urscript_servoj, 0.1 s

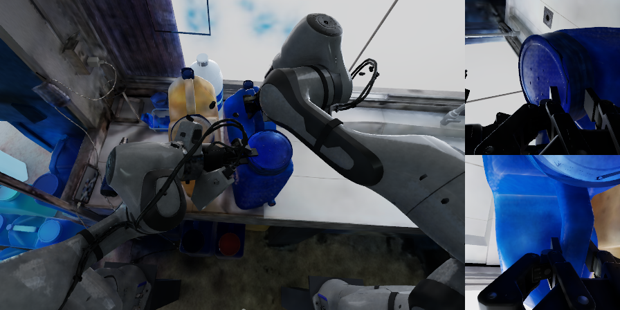R joints 9 -2 21 -105 13 115 12, 498 -39 409, 8 28 -96, -24 94 25, 32. L joints -31 -34 -18 -148 -74 158 -16, 346 -23 431, 36 -76 -54, -22 49 -84, 34. Camera 57 7 1034, 44 2 -90, 6 -100 1
servoj([0.1593, -0.0400, 0.3607, -1.8329, 0.2338, 1.9991, 0.2011]) # right
rq_move(163) # right
servoj([-0.5454, -0.5971, -0.3149, -2.5758, -1.2885, 2.7632, -0.2874]) # left
rq_move(158) # left

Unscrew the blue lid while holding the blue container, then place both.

servoj([0.1593, -0.0278, 0.3618, -1.8418, 0.2244, 2.0134, 0.2109]) # right
rq_move(254) # right
servoj([-0.4431, -0.6498, -0.5800, -2.6166, -1.2178, 2.9772, -0.6866]) # left
rq_move(254) # left
